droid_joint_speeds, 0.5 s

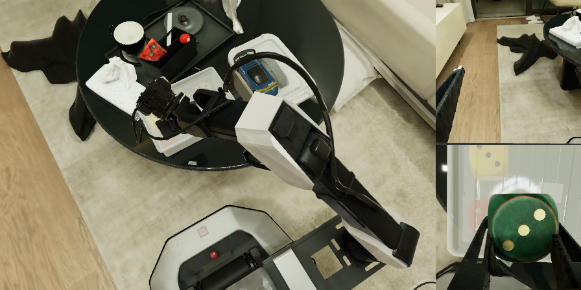R joints 32 144 -114 31 -14 24, 489 -76 118, 51 5 -86, 8 -100 -1, 41. L joints 2 1 0 -1 -1 0, 123 328 265, 100 1 -2, 1 -100 -3, 101. Camera 162 -23 742, 32 -18 -93, -49 -87 0

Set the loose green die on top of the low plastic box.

[0.00, 0.02, 0.09, -0.11, 0.00, 0.00, 1.00, 0.00, 0.00, 0.00, 0.00, 0.00, 0.00, 0.00]
